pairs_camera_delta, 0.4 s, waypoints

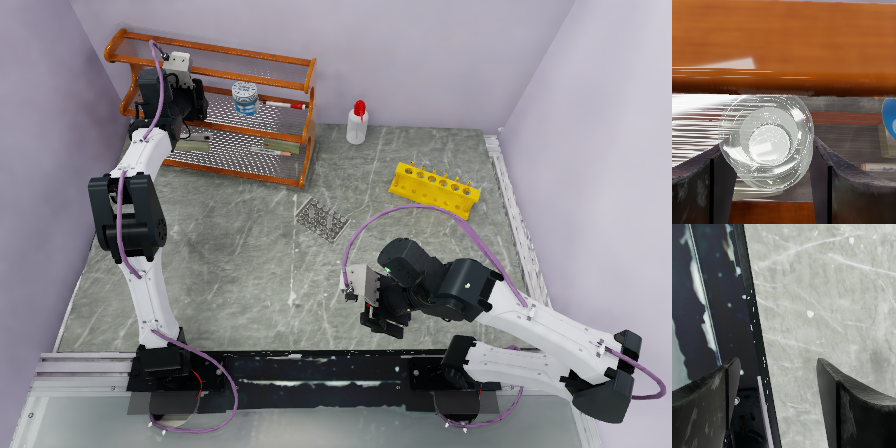R 78 182 812, -62 35 71, 11 -85 51, 56. L -362 -316 1050, 13 -64 76, 99 15 -4, 48. Camera 948, 6 -51 -86

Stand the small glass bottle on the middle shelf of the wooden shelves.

R: position x=+0 y=+0 z=+0 rotation rx=-0.1 ry=+0.0 rz=-0.1 grip=+1 | L: position x=+1 y=+0 z=+0 rotation rx=-0.1 ry=+0.1 rz=+0.0 grip=+22
